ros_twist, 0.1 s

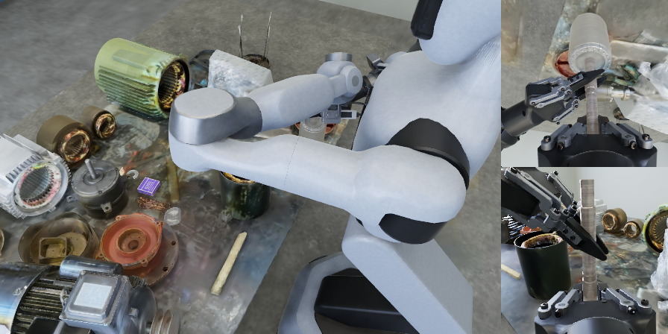R 264 -272 184, 74 57 -36, 61 -79 -1, 20. L 257 -293 251, 26 -69 -67, 93 36 -1, 16. Camera 100 603 935, 25 -61 -75, -93 -38 0

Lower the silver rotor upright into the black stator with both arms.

right_twist: {linear: {x: 0.006, y: 0.002, z: 0.022}, angular: {x: 0.00, y: 0.00, z: 0.00}}
right_gripper: {position: 0.000}
left_twist: {linear: {x: 0.001, y: -0.002, z: 0.019}, angular: {x: 0.00, y: 0.00, z: 0.00}}
left_gripper: {position: 0.000}
